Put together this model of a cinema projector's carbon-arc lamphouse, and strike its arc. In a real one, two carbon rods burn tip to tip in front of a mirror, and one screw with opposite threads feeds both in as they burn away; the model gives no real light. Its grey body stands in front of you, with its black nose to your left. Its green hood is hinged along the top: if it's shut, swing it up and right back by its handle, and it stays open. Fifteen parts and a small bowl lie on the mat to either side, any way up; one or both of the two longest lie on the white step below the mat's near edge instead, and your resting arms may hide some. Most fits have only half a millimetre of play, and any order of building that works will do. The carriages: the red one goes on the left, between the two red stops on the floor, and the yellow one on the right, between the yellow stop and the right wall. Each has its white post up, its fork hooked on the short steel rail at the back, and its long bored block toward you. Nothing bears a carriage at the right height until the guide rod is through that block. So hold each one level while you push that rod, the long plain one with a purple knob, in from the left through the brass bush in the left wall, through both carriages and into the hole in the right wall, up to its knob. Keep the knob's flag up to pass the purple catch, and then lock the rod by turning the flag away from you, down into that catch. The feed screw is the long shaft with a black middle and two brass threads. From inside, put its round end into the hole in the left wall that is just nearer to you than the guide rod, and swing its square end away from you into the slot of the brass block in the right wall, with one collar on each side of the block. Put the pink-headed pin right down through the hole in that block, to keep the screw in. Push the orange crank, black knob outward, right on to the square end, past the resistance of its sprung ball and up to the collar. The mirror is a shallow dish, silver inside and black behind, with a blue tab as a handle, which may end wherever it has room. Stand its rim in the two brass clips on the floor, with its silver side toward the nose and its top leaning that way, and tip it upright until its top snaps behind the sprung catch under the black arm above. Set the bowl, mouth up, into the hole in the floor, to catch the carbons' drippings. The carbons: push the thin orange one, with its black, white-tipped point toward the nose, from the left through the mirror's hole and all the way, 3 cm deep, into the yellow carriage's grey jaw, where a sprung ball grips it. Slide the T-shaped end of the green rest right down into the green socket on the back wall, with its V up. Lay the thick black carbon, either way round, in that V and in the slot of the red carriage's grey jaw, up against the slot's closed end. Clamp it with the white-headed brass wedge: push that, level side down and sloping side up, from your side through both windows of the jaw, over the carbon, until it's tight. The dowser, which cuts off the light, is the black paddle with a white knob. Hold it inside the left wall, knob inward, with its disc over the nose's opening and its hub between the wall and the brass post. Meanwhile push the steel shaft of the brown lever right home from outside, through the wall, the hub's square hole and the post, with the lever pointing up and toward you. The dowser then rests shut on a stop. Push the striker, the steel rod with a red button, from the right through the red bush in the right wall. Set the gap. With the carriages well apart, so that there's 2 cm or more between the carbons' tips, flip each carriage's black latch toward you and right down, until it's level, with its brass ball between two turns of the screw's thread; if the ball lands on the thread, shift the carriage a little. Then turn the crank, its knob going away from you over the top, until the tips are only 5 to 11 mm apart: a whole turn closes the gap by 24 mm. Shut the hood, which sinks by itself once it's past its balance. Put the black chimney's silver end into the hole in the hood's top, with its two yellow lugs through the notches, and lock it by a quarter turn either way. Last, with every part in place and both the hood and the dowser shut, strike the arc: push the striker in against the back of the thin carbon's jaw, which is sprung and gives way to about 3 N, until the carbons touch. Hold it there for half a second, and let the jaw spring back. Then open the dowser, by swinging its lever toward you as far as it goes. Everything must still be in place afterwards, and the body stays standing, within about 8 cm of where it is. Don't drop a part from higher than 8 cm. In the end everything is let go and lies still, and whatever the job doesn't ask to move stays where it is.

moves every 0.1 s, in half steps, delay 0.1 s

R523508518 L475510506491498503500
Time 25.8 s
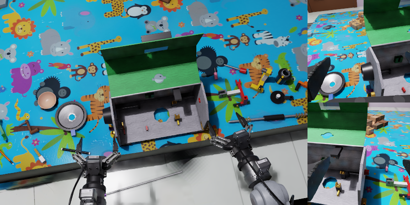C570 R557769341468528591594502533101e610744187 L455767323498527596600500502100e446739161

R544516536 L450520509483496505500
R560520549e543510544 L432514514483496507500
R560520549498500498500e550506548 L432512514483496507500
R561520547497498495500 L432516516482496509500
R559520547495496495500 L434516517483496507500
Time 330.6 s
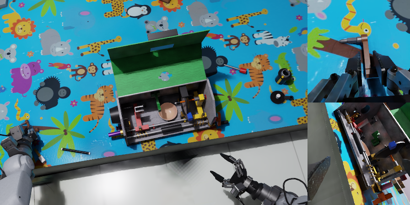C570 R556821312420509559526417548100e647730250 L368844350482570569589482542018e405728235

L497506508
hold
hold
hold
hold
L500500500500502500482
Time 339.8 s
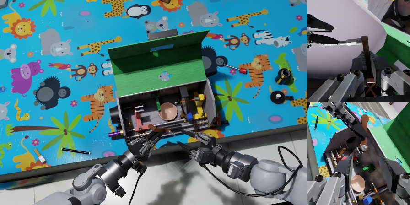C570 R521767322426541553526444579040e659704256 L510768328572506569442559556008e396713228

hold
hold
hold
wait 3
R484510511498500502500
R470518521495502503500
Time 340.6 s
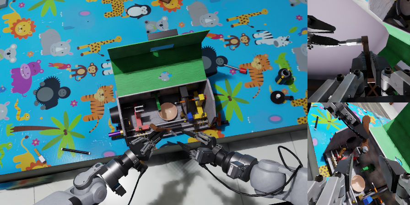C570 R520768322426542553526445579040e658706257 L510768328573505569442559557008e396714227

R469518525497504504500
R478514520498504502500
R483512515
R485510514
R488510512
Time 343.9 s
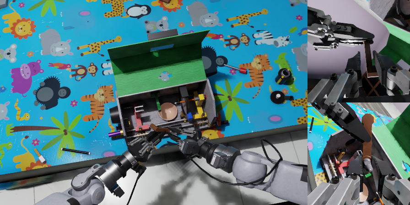C570 R511773330427542554528447580016e651719261 L505767325573505568442558557018e395712224

L469502468
L459496458
L467504470e492484462
R498496502513494504490 L495504471484498499519e494482466
R497492504529490507490 L511498463470494497519
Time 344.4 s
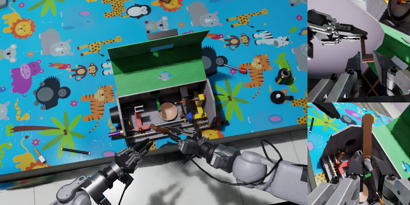C570 R510771330424537554528444578016e651720261 L499769317572509569442561553024e392705216

R504508503530490505490 L512494453464494498513
R502510500530488505490 L517492448462496497500
R501506504532488506490 L517492450464494498500
R501508504530490505490 L517490452466494498500
R503508505530490505490 L516492454464496496500
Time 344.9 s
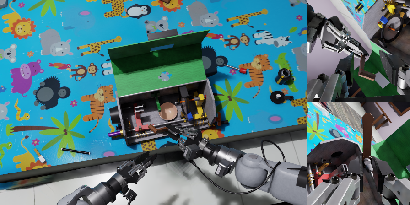C570 R509769331417515554525424560016e650721260 L501770306568531567440576526037e390695210

R501506504532488506490 L514492456464496496500
R501508506532488506490 L507484481466494498500
R501506508532490506490 L501478504466494498500
R503504509532490506490 L493468527468496498500
R501504508532488506490 L487468538467496500500
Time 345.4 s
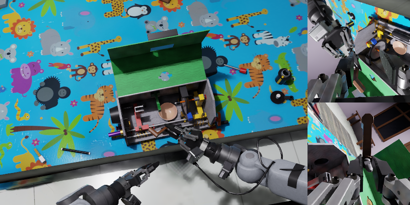C570 R508767331411494545525411537016e646727261 L501769301566552554442581493037e389690208

R502504511532488506490 L485466548469494501500
R502502513532490506490e472530507 L487466549470494499500
R502504511532490506490e470530509 L483468550470494499500
R502502513532490506490 L481470551469494501500
R502506513518496501490 L487480536484496501500
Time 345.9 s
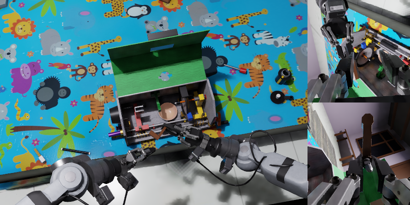C570 R507766331408477531528405514016e640733264 L499764309564566539443575466037e389692214

R502504513516496503490 L488480532488496500500
R499498504520492503490 L490486525478496500500
R501502508520494503490 L488480534482496501500e506524538
R503502509512498502490 L492486525492498501500e505518519
R499506506508498499490 L493490517492498499500
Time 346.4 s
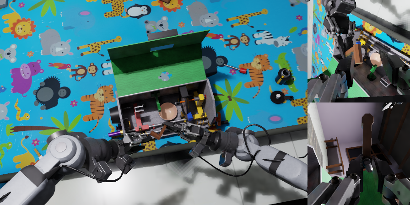C570 R507765332407469522531405499016e635736268 L496760316563572530444568453037e390696223

R500502502510496502490 L494496511488498498500
R499500504510496502490 L493490519490496500500
R499504504510496502490e490496525 L493490519490496500500
R501500504510496502490e489494527 L495488519490498500500
R499504504510496500490 L493490519490498500500
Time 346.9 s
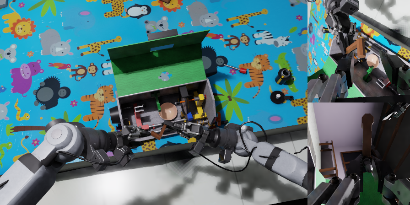C570 R507765332407466515534406492016e632737271 L495759318563575522446562444037e391698228

R499502504506498499490 L496492513
R499504504 L497496508
L497498504
L497498504
hold
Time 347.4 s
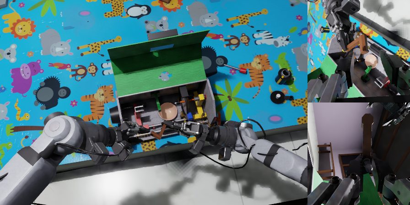C570 R507765333407465513534406490016e631737273 L494758319563575521446561442037e391699231

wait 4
L516514503
L527528507500498502500
L530534503
L524528500
L518524501
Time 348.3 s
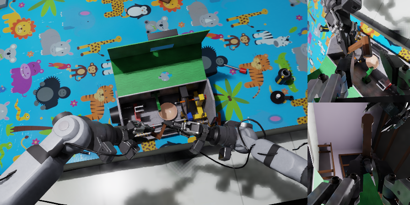C570 R507765333407466513533406490016e631737273 L499762321562576522446561442037e393702234

L514522500
L510520500
L508518499
L510516502
L510516500
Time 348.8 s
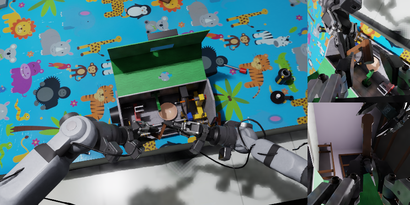C570 R507765333407466513533406490016e631737273 L502766323562576522446561442037e394705237

L510516500
L504512499
L500508498
L498506498
L500506498
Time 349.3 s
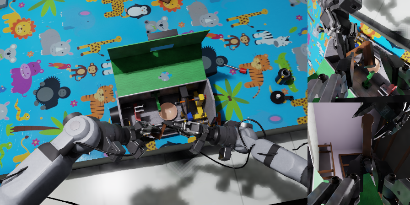C570 R507765333407466513533406490016e631737273 L503767323562576522446561442037e395706238

L501504496
L501504496
L501504496
L501504496
L501504496
L501504496
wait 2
L500500500502500500462
L500500500502500500462
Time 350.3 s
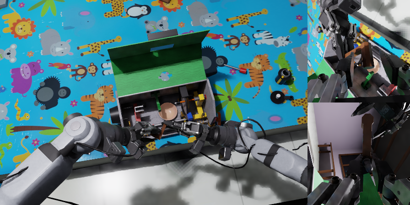C570 R507765333407466513533406490016e631737273 L503768323562576522446561442025e395706238

L500500498500500500475
L500500500500500500486
L500500500500500500486
L500500500500500500486
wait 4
R500500500500500500524
R500500500500500500524
R500498500500500500520
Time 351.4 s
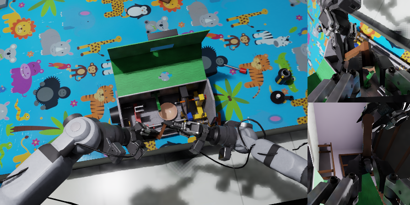C570 R507765333407466513533406489034e631737273 L503768323561576522446561442015e395706238

R500498500500500502506
hold
hold
hold
R529510495
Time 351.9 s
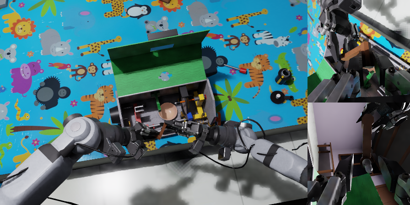C570 R507765333407465513534406489039e631737273 L503768323561576522446561442015e395706238

R556522492
R545524496
R543522497
R556518494498502502500
R545522498
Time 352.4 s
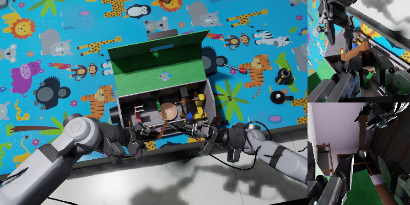C570 R519768332408464513535407489039e634735271 L503768323561576522446561442015e394705236

R538518505489508502500 L481478493
R544508514484512507500 L462456483
R556512516482514509500 L451442487
R539510511489508506500 L470460495
R537510511487510506500 L462484487
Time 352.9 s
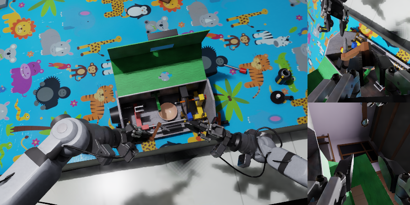C570 R529771334411462524538408495039e637735267 L496761319561576522446561441015e392700231

R549508521482514509500 L448496471
R558512518480514509500 L437502468
R555510520482516509500 L445518466496498499490
R555510520482516509500 L449532467494496499490
R554510518480514511500 L449542467492494499490
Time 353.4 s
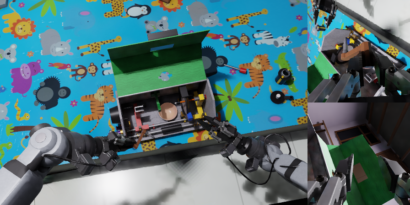C570 R543773340419460543546412504039e640734263 L483763311562576522447561441015e389692218

R535504510487508506500 L463530477494496499490
R539506511487510506500 L462534485489490496490
R553506522482516511500 L454542486483484493490
R554510516482514511500 L448548485481484495490
R550510515482514509500 L454546506481484495490
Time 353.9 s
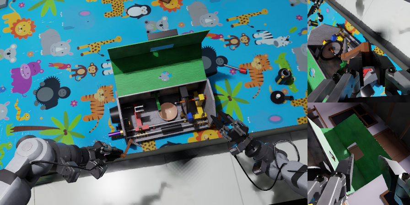C570 R555775345428461558555417511039e643732259 L473772306563575519455555430015e388690213

R555508520480516511500 L457550527481482495490
R554508518480514511500 L458550533481482493490
R552508517482514509500 L455552535483482493490
R554508518482516509500 L453554536483482495490e509542528
R554508518482514511500 L455554537481482495490e511546528
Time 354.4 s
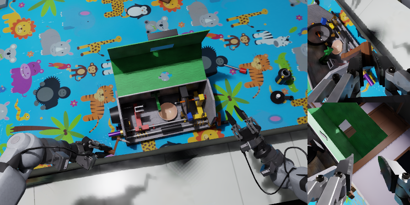C570 R570777351442466574564425516039e646729255 L463784313565574515469544416015e390696219

R548516515480514511500 L456550541483480493490
R546524516480516511500 L454550543485480493490
R544526514482514511500 L453552538483480493490
R540532513482514511500 L455554537483480493490
R540538513480514511500 L453554538485480495490
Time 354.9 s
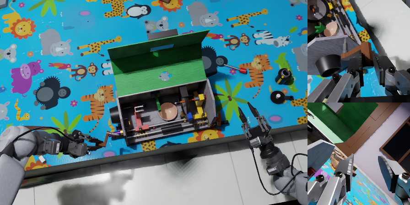C570 R582783357456475586574435518039e648727253 L453797322568572515487532406015e393706226

R539540511480514511500 L452552540485480495490
R522524504489508506500 L469532527491486496490
R525528506486510508500 L487536528491484496490
R542544514480516511500 L500552533485478493490
R535540510482514509500 L503552527487480494490e524542525
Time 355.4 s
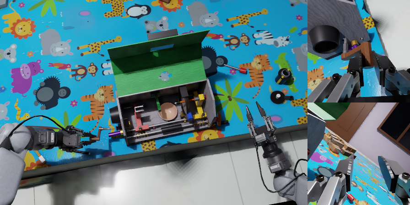C570 R592792360469486594581444518039e649727252 L448808330569571518503521402015e397713233

R531536510484512509500 L517550517489482496490e522538512
R535536510484512509500e498506486 L535548518489480496490
R537538511482514509500e499506484 L551550519487480494490
R527524507489510506500 L533532510491488496490
R528528511486512508500 L510514502
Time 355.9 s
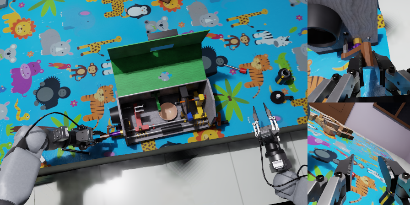C570 R600801363480497598586452516039e648728250 L456820334568570521518511402015e401721237

R544542516479518513500 L495502503
R534534514484514511500 L495500503
R534532516484512509500
R547542521480516511500e498506487
R540532517484514509500e497508483
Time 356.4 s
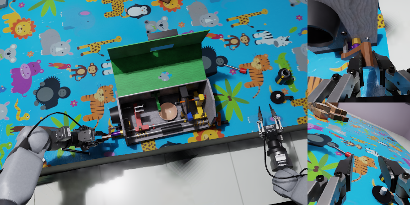C570 R611812367494514599593464511039e648728250 L456820334568570521519511402015e402722238

R544532516484516509500
R548546515478518512500
R540534515482516509500
R539528519484514507500e495508495
R541536519482516511500e493512493
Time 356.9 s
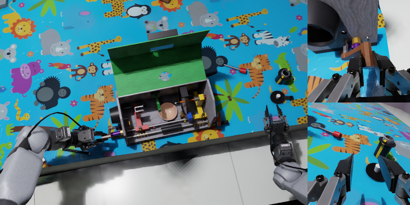C570 R621822371505531595596474503039e648729249 L455820334568570521519510402015e402722238

R544534516484516509500
R523518508491508505500
R519512509493506503500
R521516510493508505500
R521514510493508505500
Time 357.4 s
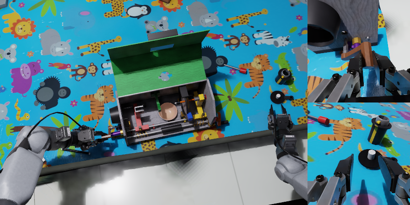C570 R628829373512541590598479496039e647731249 L455820334568570521519511402015e402722238

R515514509493506505500
R513510508495504503500
R513508506495504503500
R513508504495504503500
R511506506495504503500
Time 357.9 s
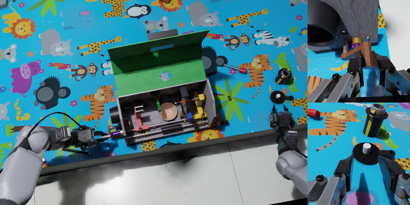C570 R631832374514546588598482493039e646731250 L455820334568570521519511402015e402722238

R513508506496506501500
R507502505
R501500504
hold
hold
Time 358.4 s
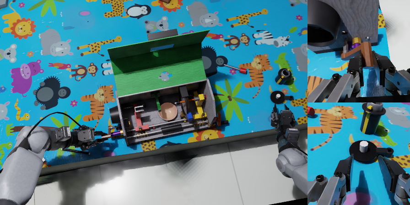C570 R633834375516548586598483491039e645732251 L455820334568570521519511402015e402722238

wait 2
R504510521
R508520538
R508516534
R510514526498500500500
R506516523
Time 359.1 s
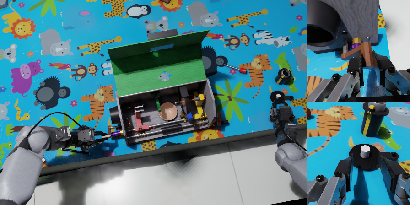C570 R634837381516548586598483491039e642736254 L455820334568570521519511402015e402722238

R506512523
R504508513
R504508511
R502508511
R502508513
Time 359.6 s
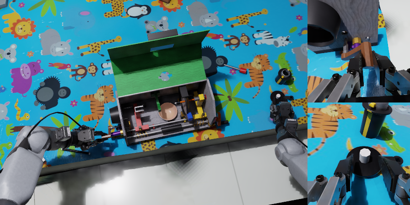C570 R635839385516549586598483491039e638738257 L455820334568570521519511402015e402722238

R502508513
R502508513
R501506508
R502504502
hold
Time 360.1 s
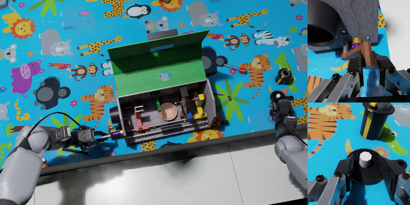C570 R635840388516549586598483491039e636739259 L455820334568570521519511402015e402722238

hold
hold
hold
R498500500500500500461
R500500500500500500461
R500500500500500500474
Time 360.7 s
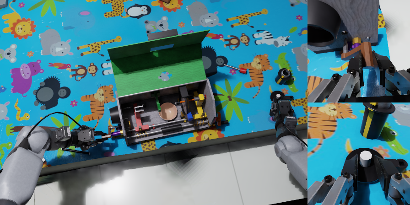C570 R635841388516549586598483491016e637739259 L455820334568570521519511402015e402722238

R500500500500500500485
R500500500500500500485
R500500500500500500485
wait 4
R500470500
R500440500
R505444474498502510490
R504466444496502522490
